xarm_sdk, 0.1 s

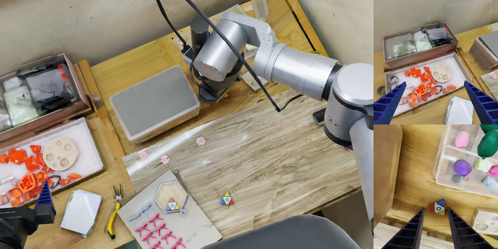R 436 -160 -3, 0 0 -100, 48 -88 0, 42. L 339 321 170, 78 -21 -60, -26 -97 1, 103. Camera 181 19 957, 21 -7 -97, -32 -95 0
right.set_servo_cartesian([436.4, -160.0, -2.6, 179.8, -0.1, 28.4])
right.set_gripper_position(347)
left.set_servo_cartesian([339.3, 321.3, 169.7, 179.2, -53.5, -14.3])
left.set_gripper_position(850)

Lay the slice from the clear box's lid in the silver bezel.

right.set_servo_cartesian([436.5, -160.9, -2.5, 179.8, -0.1, 28.0])
right.set_gripper_position(179)
